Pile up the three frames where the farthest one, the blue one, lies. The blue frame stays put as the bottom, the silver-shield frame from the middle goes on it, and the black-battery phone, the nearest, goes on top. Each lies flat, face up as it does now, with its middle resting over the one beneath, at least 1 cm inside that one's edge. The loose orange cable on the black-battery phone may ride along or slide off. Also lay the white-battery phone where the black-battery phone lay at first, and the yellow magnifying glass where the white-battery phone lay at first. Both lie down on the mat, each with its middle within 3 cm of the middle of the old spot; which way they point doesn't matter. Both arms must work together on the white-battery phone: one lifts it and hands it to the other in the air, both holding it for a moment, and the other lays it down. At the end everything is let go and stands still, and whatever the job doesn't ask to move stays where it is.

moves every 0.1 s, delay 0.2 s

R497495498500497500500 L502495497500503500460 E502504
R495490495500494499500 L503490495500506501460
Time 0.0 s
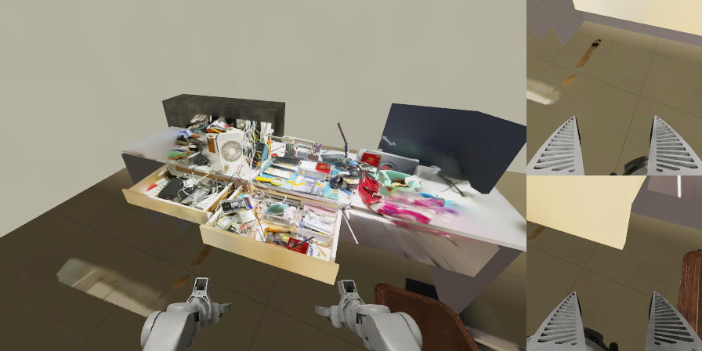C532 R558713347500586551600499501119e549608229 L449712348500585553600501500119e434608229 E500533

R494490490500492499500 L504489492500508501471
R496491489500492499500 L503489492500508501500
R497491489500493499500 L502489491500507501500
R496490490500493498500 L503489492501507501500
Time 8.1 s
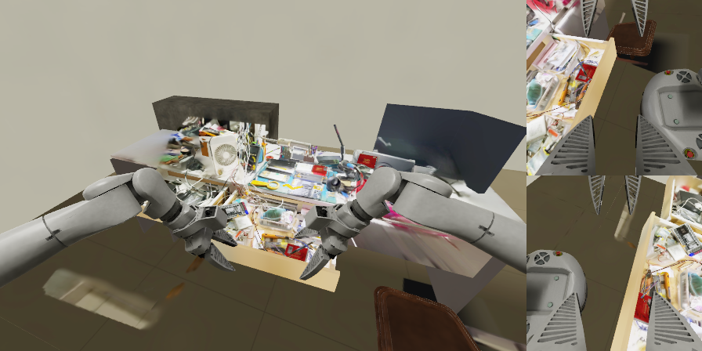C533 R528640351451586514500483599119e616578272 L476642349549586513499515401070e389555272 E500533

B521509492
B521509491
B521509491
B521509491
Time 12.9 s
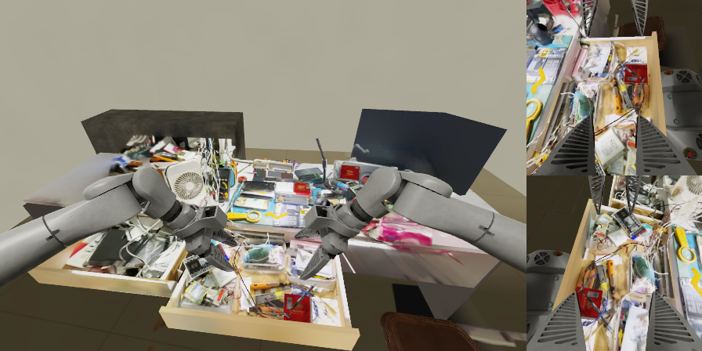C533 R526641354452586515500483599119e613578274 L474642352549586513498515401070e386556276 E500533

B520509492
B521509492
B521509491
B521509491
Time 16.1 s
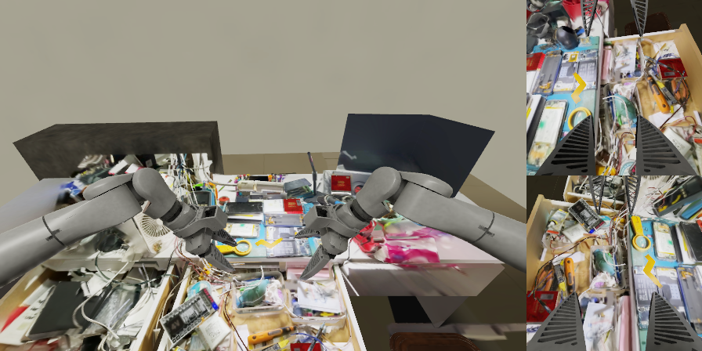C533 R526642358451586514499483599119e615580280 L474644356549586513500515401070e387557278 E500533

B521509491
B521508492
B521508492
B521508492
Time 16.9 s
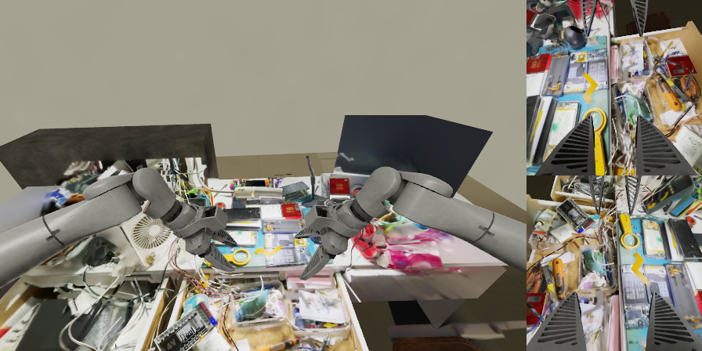C532 R524642353451586514499483599119e612579275 L472643351549586513500515401070e385557274 E500533

hold
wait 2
R499501502e498500502
R497504506498501501500e495501506
R494507513497501502500e491502512
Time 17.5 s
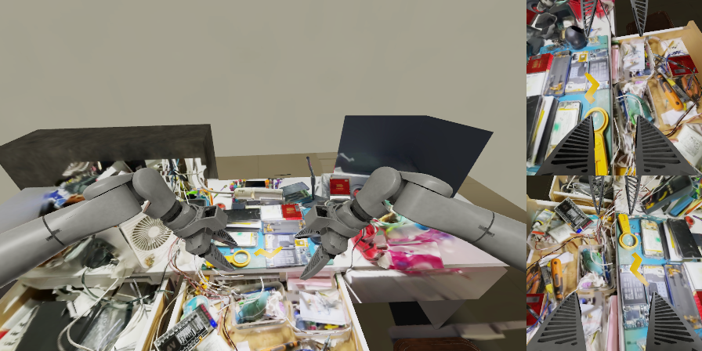C533 R527641353452586514500484599119e614578275 L476642351549586513499515401070e388556274 E500533

R491510520496501503500e486503517
R488512525496501504500e482502521
R486513528496501504500e480500525
R486513532496500503500e477498528
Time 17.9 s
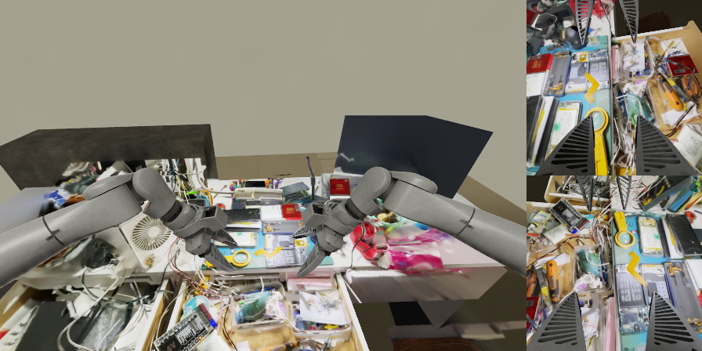C533 R526646358450586511502489599119e611579279 L476642351549586513499515401070e388556274 E500533

R487512534496500503500e474496531
R488510534497500502500e473493530
R490509534498500501500e474490529
R493506533499500500500e474488528
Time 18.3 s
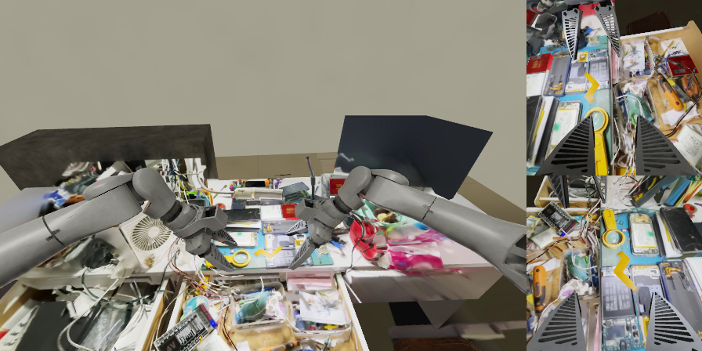C533 R521654371447584505503496600119e601578290 L476642351549586513499515401070e388556274 E500533

R497502533500500499500e476487525
R499500530500500499500e478487522
R500498526501500499500e481488518
R501496521501501499500e487490513
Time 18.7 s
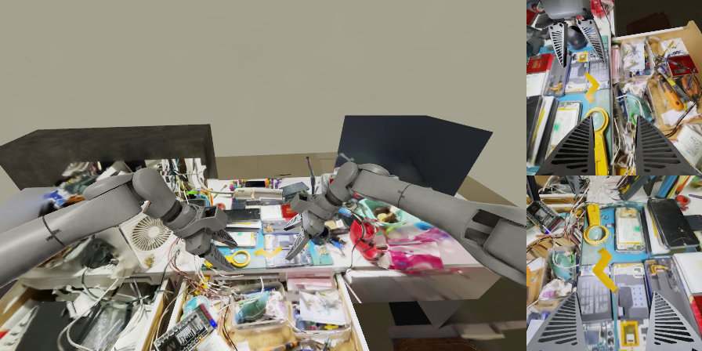C533 R521658381448585503503498600119e593574299 L476642351549586513499515401070e388556274 E500533

R500496513e492494508
R499497507e496497503
R498498501
R498499499
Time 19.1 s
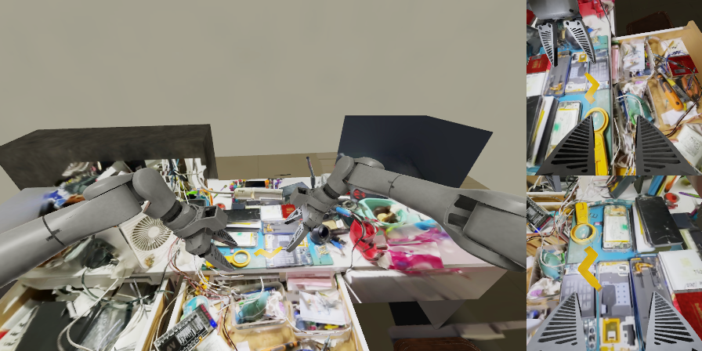C533 R522657388449586504504497600119e588571304 L476642351549586513499515401070e388556274 E500533

hold
hold
hold
R499502500500500499460
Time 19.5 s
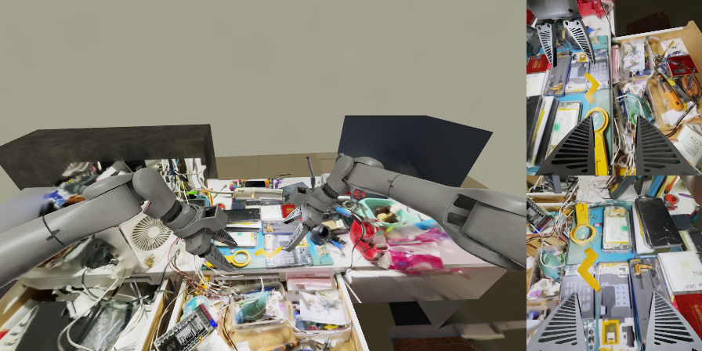C533 R521657387449586504503497600119e588571304 L476642351549586513499515401070e388556274 E500533

R499504499500500499460
R499505500501500500460
R501506500500500500469
R501507498500500500478
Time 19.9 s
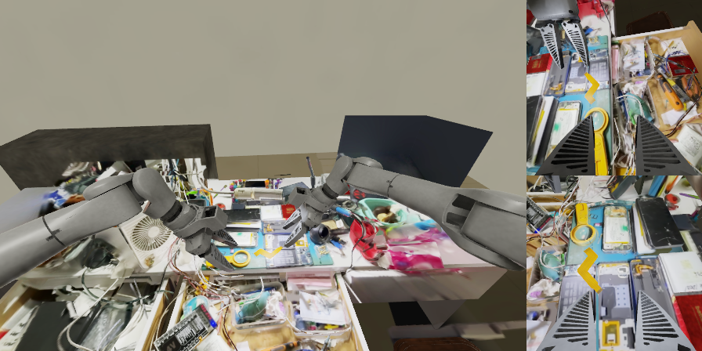C533 R521657388449586504503497600070e588571304 L476642351549586513499515401070e388556274 E500533

R500507497
R500507497e501497501
R501507498e501496502
R501500503
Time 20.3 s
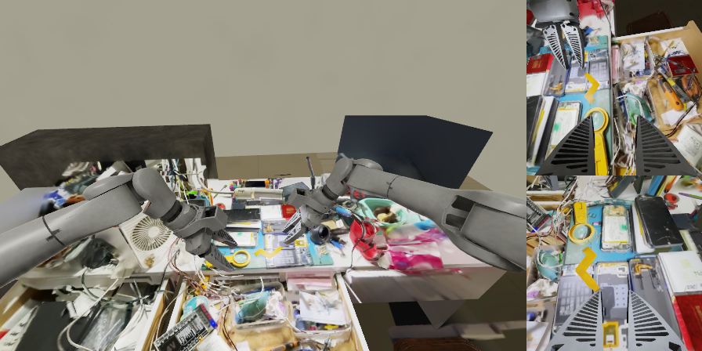C533 R521659387449586505504497600042e588571304 L476642351549586513499515401070e388556274 E500533

R500500503
R500502501
hold
R499502499
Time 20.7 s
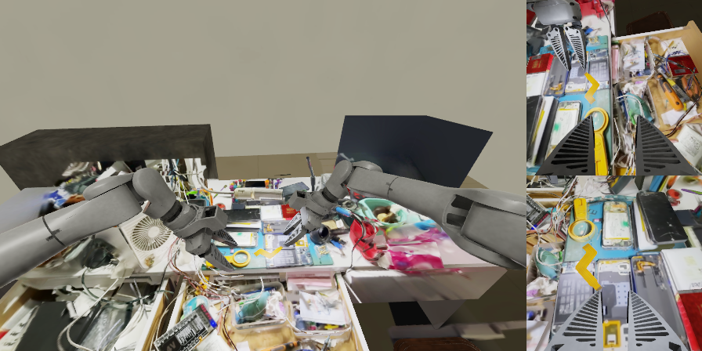C533 R521661387449586505504497600042e588571304 L476642351549586513499515401070e388556274 E500533

R499503499
R499503499
R499504499
R499504498
R499505498e500496502
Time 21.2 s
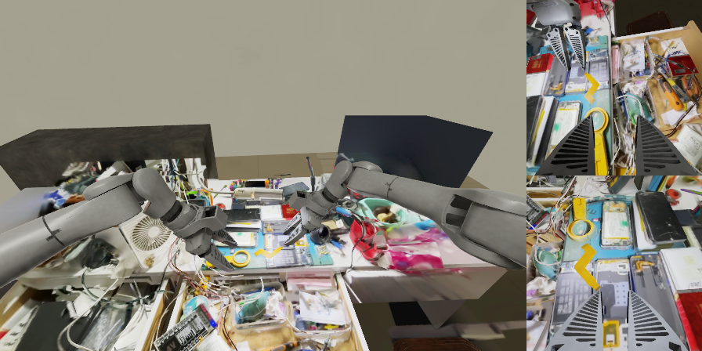C533 R521661388449586505504496600042e588571304 L476642351549586513499515401070e388556274 E500533

R499505498e500496502
R501502501
R502504500
R501504500
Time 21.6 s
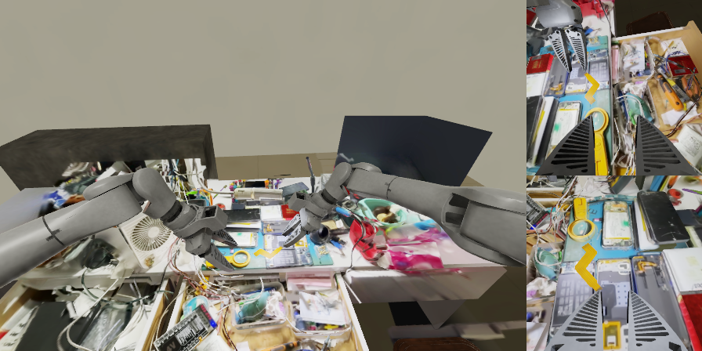C533 R521662387448586505504497600043e588570304 L476642351549586513499516401070e388556274 E500533

R501503500
R501503500
R501503499
R501503499
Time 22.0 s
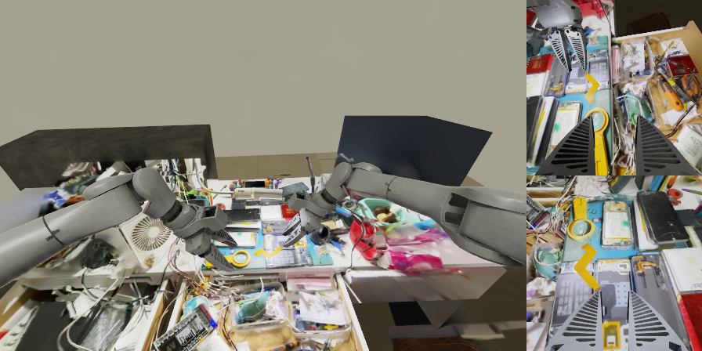C533 R521662388448586505503496600043e588570304 L476642351549586513499516401070e388556274 E500533

R502503499
R502504499
R502503499
R502503499
R502503499
R502503499
R502503499
R502503499
R502500499
R502498499
R502499500
hold
R500499500500500500531
R499499500500499500531
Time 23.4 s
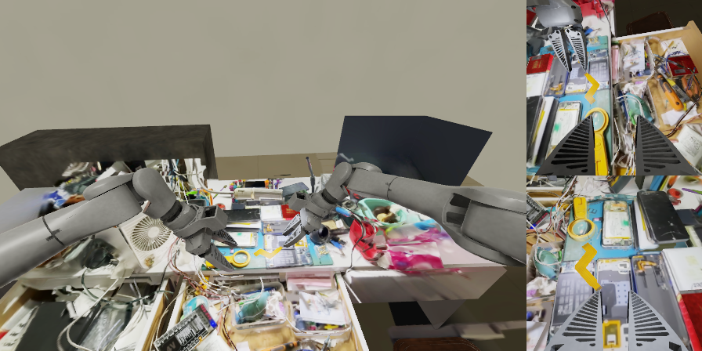C533 R521662387449586505504496600043e589570304 L476642351549586513499516401070e388556274 E500533

R500500500500500500518
hold
hold
hold
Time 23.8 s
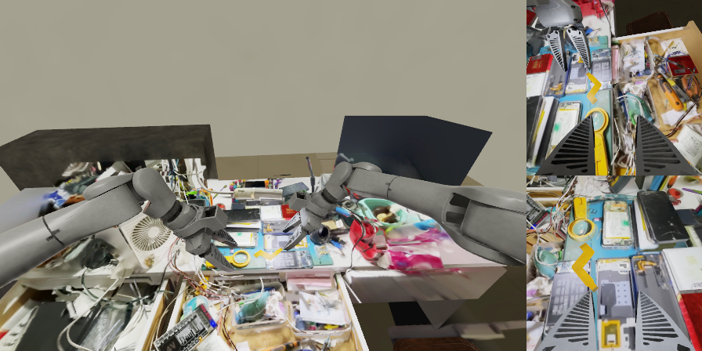C533 R521662387449586505503496600073e589570304 L476642351549586513499516401070e388556274 E500533

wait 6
R500501500
R500502500
R500502500
R499503499
R498503499
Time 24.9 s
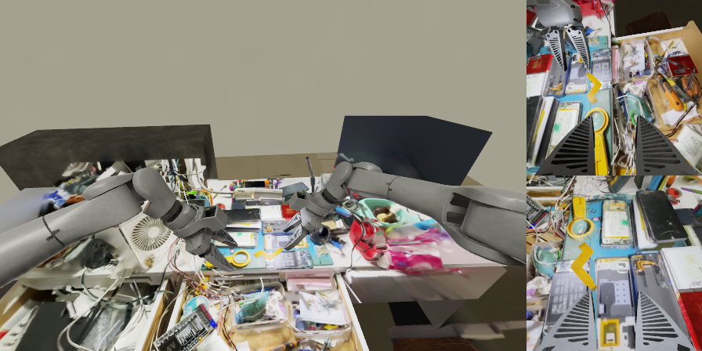C533 R522662388449586505504496600073e589570304 L476642351549586513499516401070e388556274 E500533

R498503499
R498501499
R498501499
R498501499
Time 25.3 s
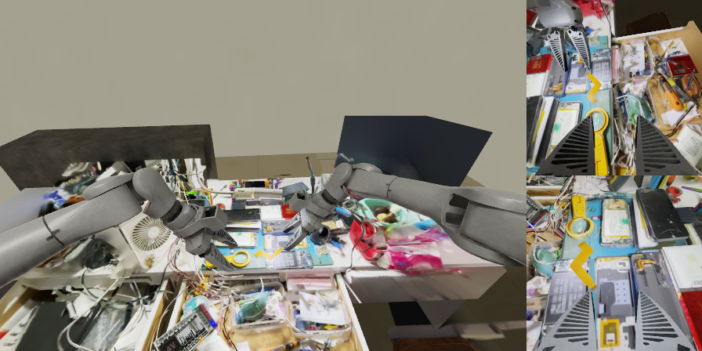C533 R522663388449586505504496600073e588570304 L476642351549586513499516401070e388556274 E500533

hold
hold
hold
hold
hold
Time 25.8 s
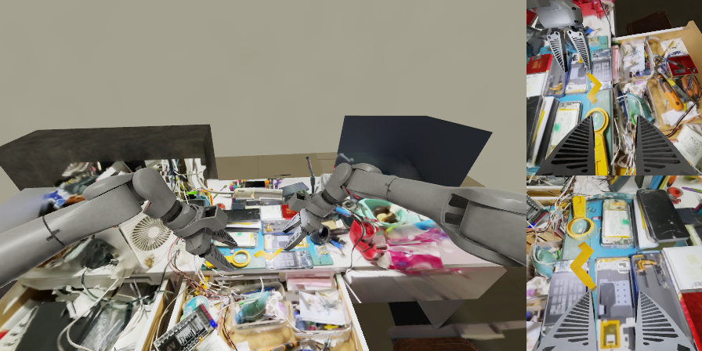C533 R521663388449586505504496600073e588570304 L476642351549586513499516401070e388556274 E500533

R500500500499500499482
R500500500499500499482
R501500500500500500492
R502500501500500500494
R501500501500500500494
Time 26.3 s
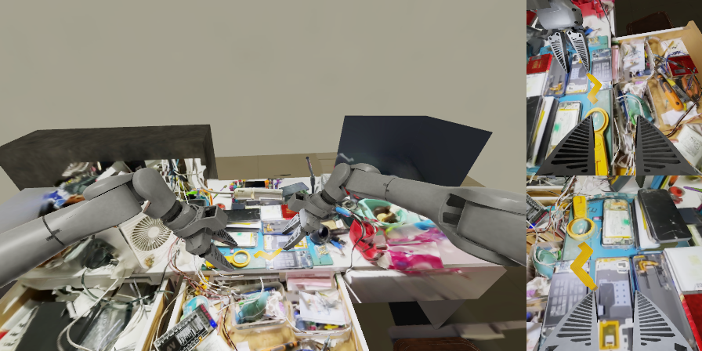C533 R521663387449586505503497600063e587570305 L476642351549586513499516401070e388556274 E500533

R500500500500500500494
R500497501500500500504
R500495503
R500491504
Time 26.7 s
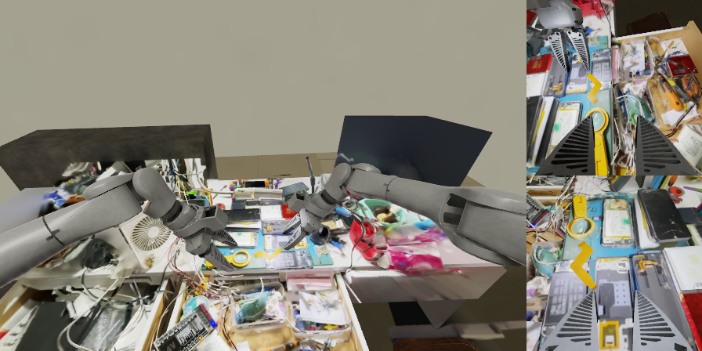C533 R521663387449586505503497600063e588570305 L476642351549586513499516401070e388556274 E500533

R500488505
R499485505
R500483505
R500486504
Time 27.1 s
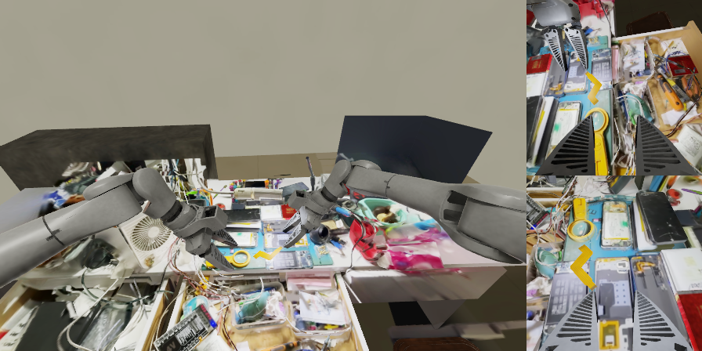C533 R521660388449586504503497600063e588569305 L476642351549586513499516401070e388556274 E500533

R499491503
R499495502
R498496502
R498496502
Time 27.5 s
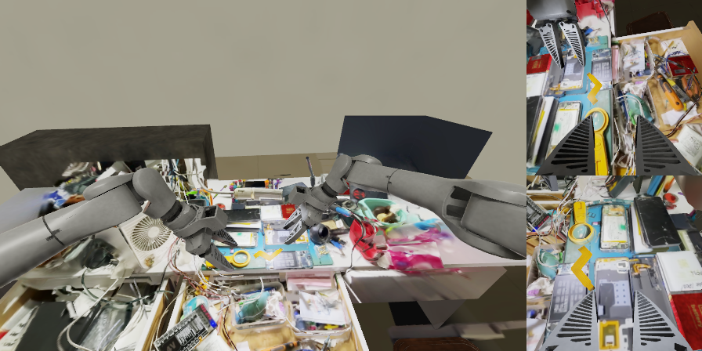C533 R522657389450586504503497600063e588568306 L476642351549586513499516401070e388556274 E500533

R498496502
R498496501
R498497501
R499498500
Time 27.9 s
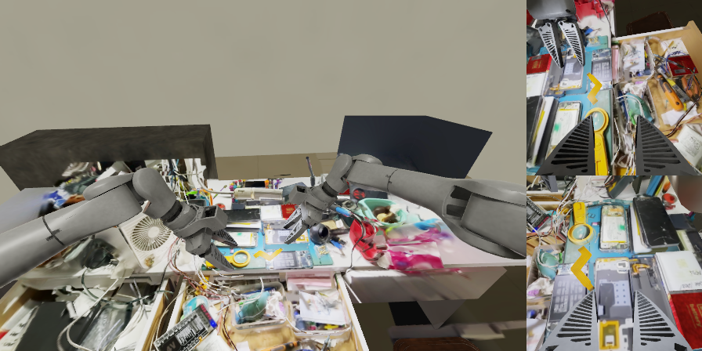C533 R522657389450586505503497600063e588567306 L476642351549586513499516401070e388556274 E500533

R500499500
hold
hold
hold
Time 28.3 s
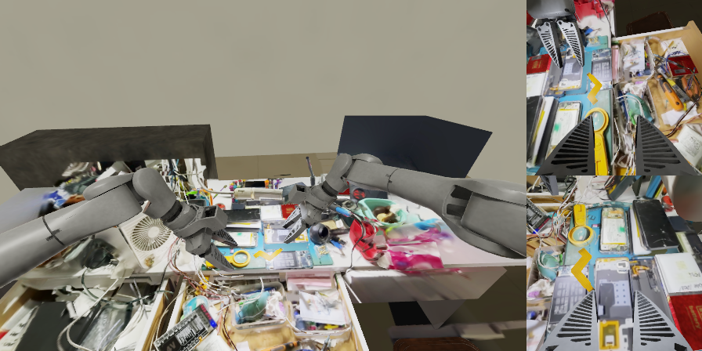C533 R521656389449586505503497600063e588567306 L476642351549586513499516401070e388556274 E500533

R500500507502499500500
R500500513505498500500
R499500516507498500500
R500500516507498500500
R501502509504498499500
R500502509504498499500
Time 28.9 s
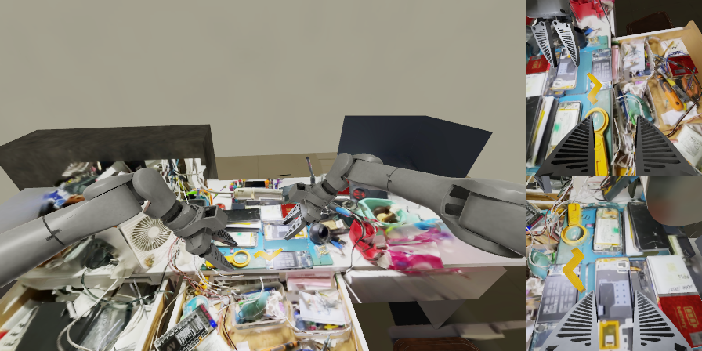C533 R521655395449585510502489599063e588567306 L476642351549586513499516401070e388556274 E500533

R499502512506498500500
R500501514507498500500
R501503511505498499500
R502504509504499499500
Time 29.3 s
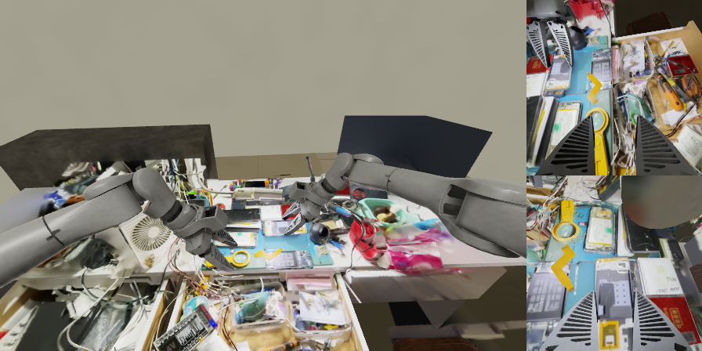C533 R521655399449585514500484599063e587567307 L476642351549586513499516401070e388556274 E500533

R499506507503499500500
R499509504
R499511502
R498510501
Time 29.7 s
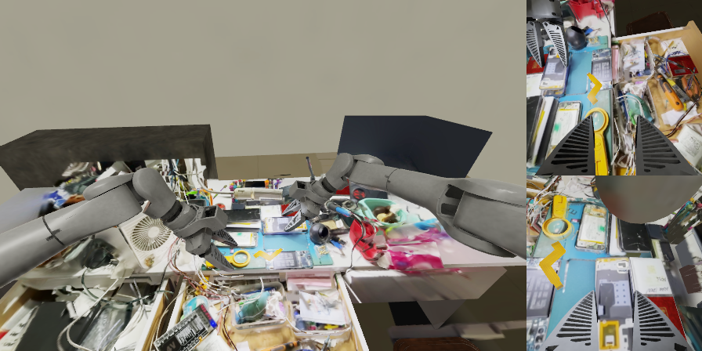C533 R522656404449584518500479598063e585568307 L476642351549586513499516401070e388556274 E500533

R498510499
R499511497
R500509496
R500507495
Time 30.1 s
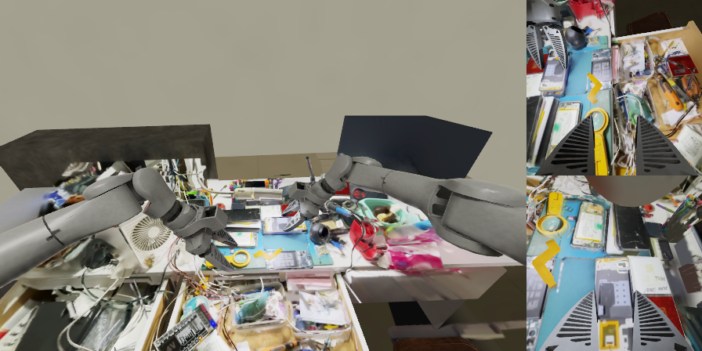C533 R522657405448584519500478598063e582568308 L476642351549586513499516401070e388556274 E500533

R499507496
R501506496499499499514
R500505496500499499510
R500504497500499499506
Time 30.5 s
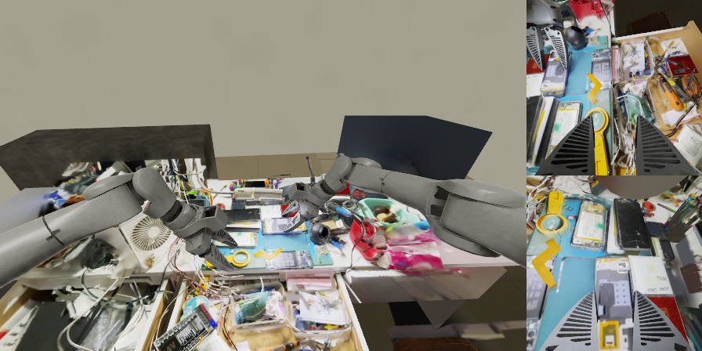C533 R522658405448584518500479598064e581569308 L476642351549586513499516401070e388556274 E500533

R502505498
R503501497
R502497495
R503493494500499499512
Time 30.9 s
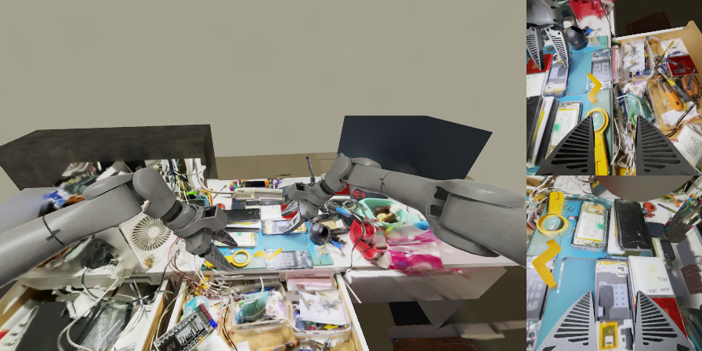C533 R521658404448584518499479598072e582568307 L476642351549586513499516401070e388556274 E500533

R503491494500500499512
R503495496500500500507
R502499500
hold
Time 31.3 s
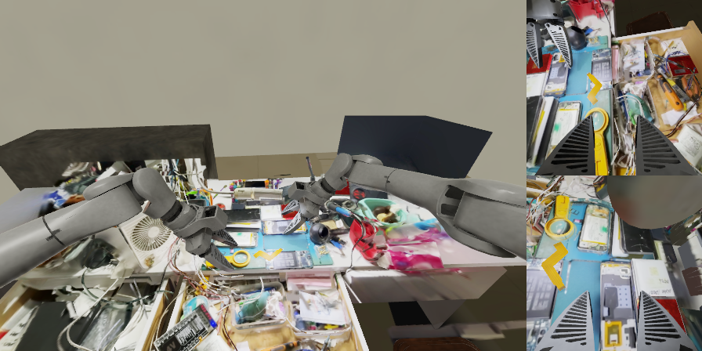C533 R521655402449584517499479598082e586568307 L476642351549586513499516401070e388556274 E500533

hold
R498501499
R498501499
hold
hold
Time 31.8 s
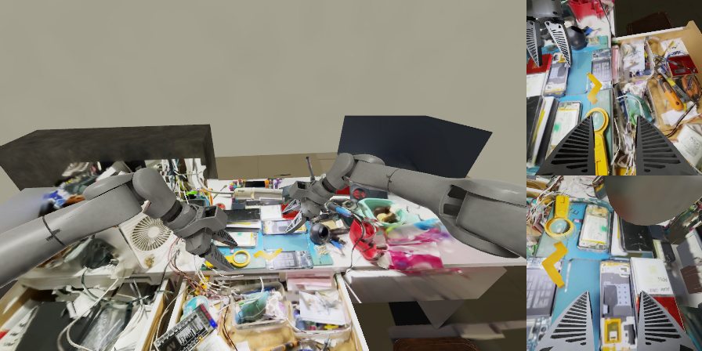C533 R522655402449584518499479598082e587568306 L476642351549586513499516401070e388556274 E500533

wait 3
R500501497e503500499
R500502489498501500500e509500497
R502504478496502500500e517500493
R504506468494502500500e523500490
R505507458492501499500e526499487
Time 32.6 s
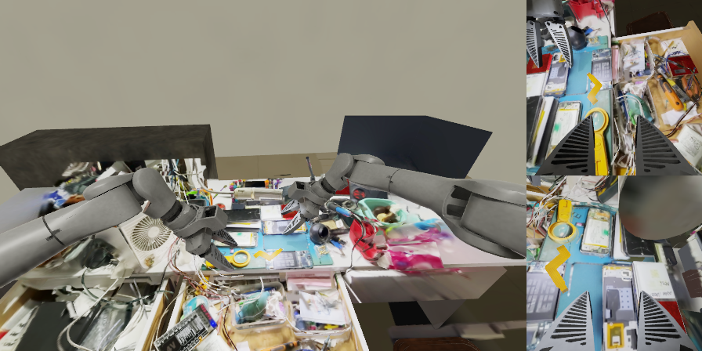C533 R520654398448584516499480598082e591567305 L476642351549586513499516401070e388556274 E500533

R506508451491501499500e528498485
R507508447491502499500e528498484
R509507449491502498500e526498484
R509506456492501498500e519498487
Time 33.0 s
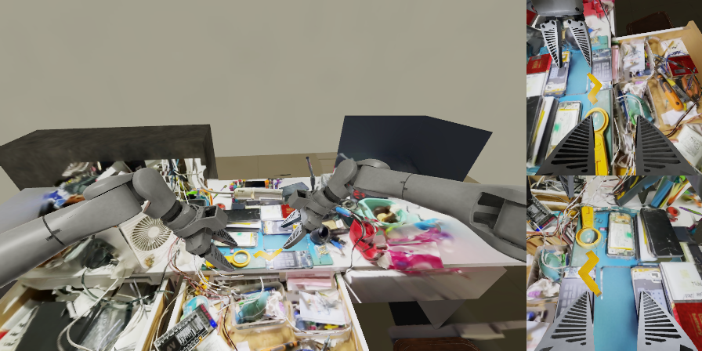C533 R519655380447585508500491600082e600567300 L476642351549586513499516401070e388556274 E500533

R507505471495500498500e512498491
R506505486e506499496
R504503496
R503502499
